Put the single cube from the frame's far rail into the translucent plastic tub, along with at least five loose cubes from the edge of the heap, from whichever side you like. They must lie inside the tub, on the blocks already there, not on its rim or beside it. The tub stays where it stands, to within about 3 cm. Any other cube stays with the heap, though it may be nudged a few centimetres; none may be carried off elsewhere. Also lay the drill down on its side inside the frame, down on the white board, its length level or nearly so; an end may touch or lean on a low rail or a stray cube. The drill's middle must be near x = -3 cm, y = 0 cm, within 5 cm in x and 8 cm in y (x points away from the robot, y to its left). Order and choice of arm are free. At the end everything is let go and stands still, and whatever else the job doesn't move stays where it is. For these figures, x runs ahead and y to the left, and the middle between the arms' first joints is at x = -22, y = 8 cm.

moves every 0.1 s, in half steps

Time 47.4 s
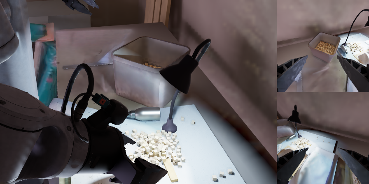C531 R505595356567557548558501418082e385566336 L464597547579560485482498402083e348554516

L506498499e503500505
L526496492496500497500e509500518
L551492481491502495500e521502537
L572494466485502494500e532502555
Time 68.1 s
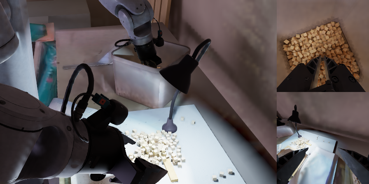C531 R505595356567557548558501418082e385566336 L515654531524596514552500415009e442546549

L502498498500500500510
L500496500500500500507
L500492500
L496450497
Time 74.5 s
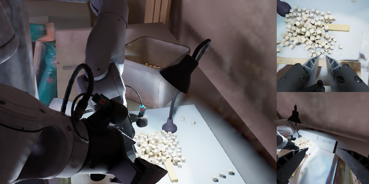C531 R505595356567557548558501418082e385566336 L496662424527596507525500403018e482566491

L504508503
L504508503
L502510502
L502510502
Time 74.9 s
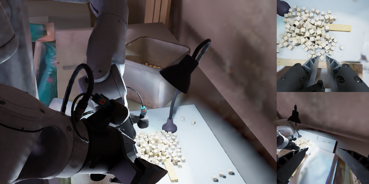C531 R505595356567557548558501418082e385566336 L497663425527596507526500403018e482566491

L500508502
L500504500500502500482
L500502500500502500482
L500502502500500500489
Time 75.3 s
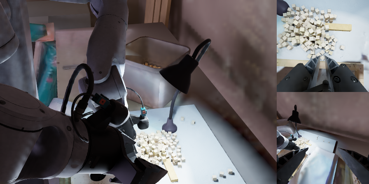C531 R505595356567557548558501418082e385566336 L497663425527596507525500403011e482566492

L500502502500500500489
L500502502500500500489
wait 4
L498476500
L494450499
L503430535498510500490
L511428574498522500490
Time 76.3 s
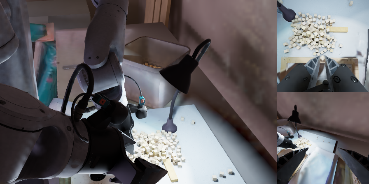C531 R505595356567557548558501418082e385566336 L496655429526596505519500402011e481560498

L519430600500524500490
L520428598500524500490
L524428597500524498490
L526428597500524498490
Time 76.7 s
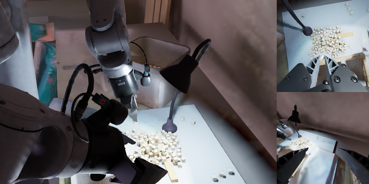C531 R505595356567557548558501418082e385566336 L499641448525597500499500400011e473547520

L528430599500524500490
L530430599500522498490e417458597
L532430600498522498490e412468586
L530428594498522500490
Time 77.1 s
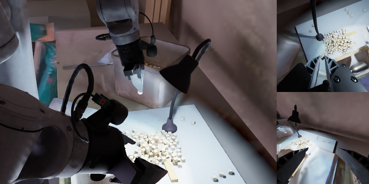C531 R505595356567557548558501418082e385566336 L502630465524597496482500402011e460539536

L536426598500522498490
L538428597500522498490
L525456560498510498490
L515480520
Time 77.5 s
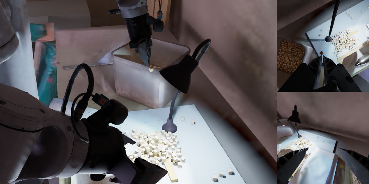C531 R505595356567557548558501418082e385566336 L508619482523597492468500405001e446536546

L502494498
L502494498
L502494498
L500500500
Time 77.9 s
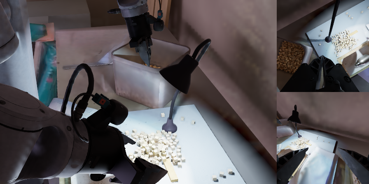C531 R505595356567557548558501418082e385566336 L508618482523597492468500405000e445536546

L500500500
hold
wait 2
L502504500e502502500
L504512499501494496500e504506499
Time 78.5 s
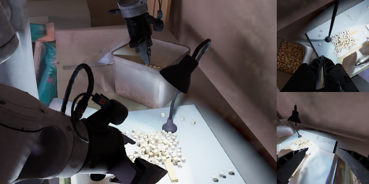C531 R505595356567557548558501418082e385566336 L509619482524597492469500405000e445537546

L508526499503490492500e508512499
L507538497503488490500e512518498
L505548497504484488500e514524498
L499552496502482486500e514528498
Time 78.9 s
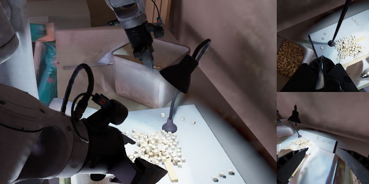C531 R505595356567557548558501418082e385566336 L512625482534594497481504402000e447540545

L493554491500480484500e515532496
L487552490500480484500e515534496
L481548489500480488500e515536494
L475544488498478490500e513536494
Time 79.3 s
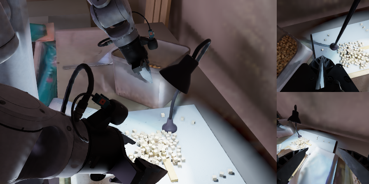C531 R505595356567557548558501418082e385566336 L511634481546589504498505400000e450547545

L474538486496480489500e511534496
L470534485493484491500e509530495
L472528488495486493500e507526497
L477522492497488495500e505520497
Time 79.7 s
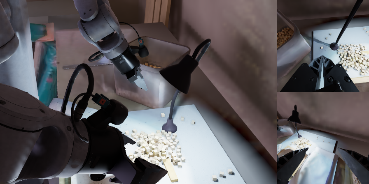C531 R505595356567557548558501418082e385566336 L507639479552585507512501401000e451552544

L483514491496494499500e505512497
L490508497e502504498
L496502497
hold
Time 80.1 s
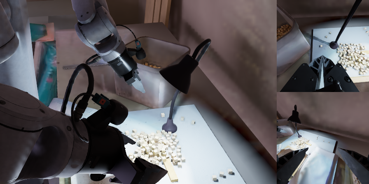C531 R505595356567557548558501418082e385566336 L505640479552585507513500401000e452554544

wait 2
L506510503503498496500e509506495
L525534510506492487500e523524483
L538560514507486479500e535546469
L535574507506486475500e540560462
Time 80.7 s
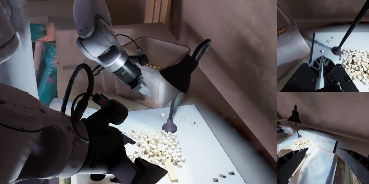C531 R505595356567557548558501418082e385566336 L511645480560579512519501402000e455558541

L523570497506490477500e534560461
L507552493502496486500e523544471
L499528494e508520487
L500508500
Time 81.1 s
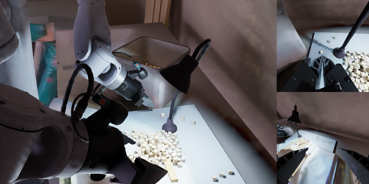C531 R505595356567557548558501418082e385566336 L514654480568571516524500403000e460566535

hold
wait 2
L508508503502500498520
L516514504503498496520
L518520505501496496514
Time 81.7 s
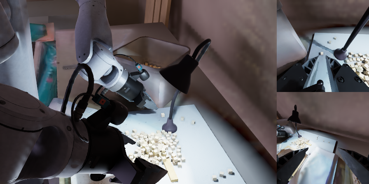C531 R505595356567557548558501418082e385566336 L516656481569570518525500403018e461567534

L518520505501496494500
L517520507503498494500
L515520506503498496500
L515520506501496496500
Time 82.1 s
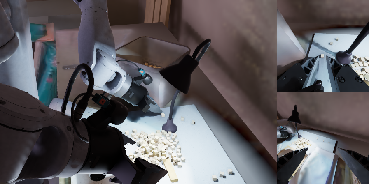C531 R505595356567557548558501418082e385566336 L519659482571567520526500404019e462570532

L518518505
L516516502
L514514502e510502487
L506508501500500498481e509500491
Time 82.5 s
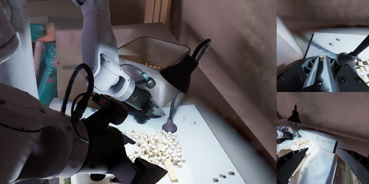C531 R505595356567557548558501418082e385566336 L522663482572566520528499404013e463571531

L502502500502500498481
L500500500502500500492
L502500500500500500493
L502500502500500500493
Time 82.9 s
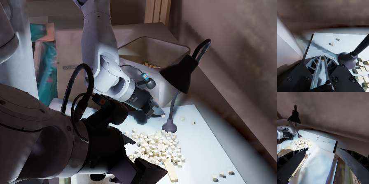C531 R505595356567557548558501418082e385566336 L523663482572566521527500404008e463571530

L492484499
L481468495
L461442488499504504493
L446426486499506508493
